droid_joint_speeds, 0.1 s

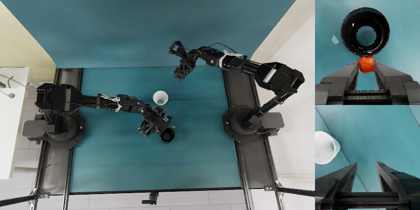R joints -43 3 20 20 50 -21, 244 -126 150, 3 42 -91, 84 -51 -21, 28. L joints 4 20 11 -28 42 61, -26 -22 78, -28 -36 -89, -78 62 0, 21. Camera -238 -7 1002, 35 -1 -94, -3 -100 0

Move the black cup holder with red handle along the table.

[0.00, 0.00, 0.00, 0.00, 0.00, 0.00, 0.59, -0.17, -0.09, 0.18, 0.03, -0.16, -0.11, 1.00]
